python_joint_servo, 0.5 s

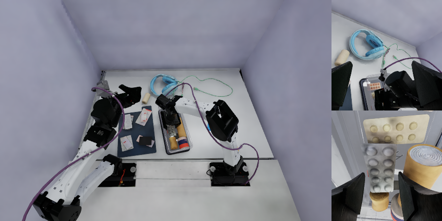R joints 49 121 89 -50 2 37, 249 6 29, 11 7 -99, 21 -98 -5, 54. L joints -21 43 40 3 -11 -39, 304 200 320, 98 -17 -1, -13 -77 62, 96. Camera -114 37 846, 51 0 -86, 0 -100 0
right.servo_j([0.855, 2.111, 1.549, -0.881, 0.037, 0.642])
right.gripper.move(0.054)
left.servo_j([-0.367, 0.751, 0.694, 0.055, -0.188, -0.674])
left.gripper.move(0.096)

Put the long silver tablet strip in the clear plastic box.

right.servo_j([0.850, 2.048, 1.728, -1.130, 0.044, 0.646])
right.gripper.move(0.053)
